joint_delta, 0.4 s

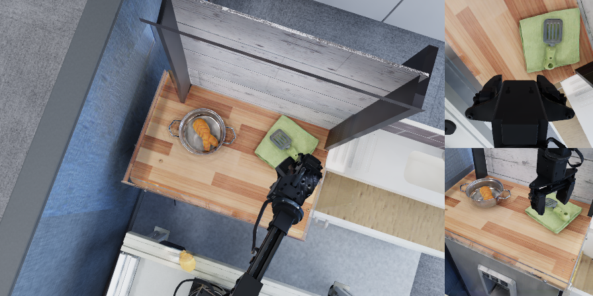R joints -14 8 20 4 63 -77, 295 -67 98, -2 1 -100, 87 -49 -2, 49. Camera 224 48 898, 11 3 -99, 33 -94 0

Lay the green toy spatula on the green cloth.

R493468538499485487501
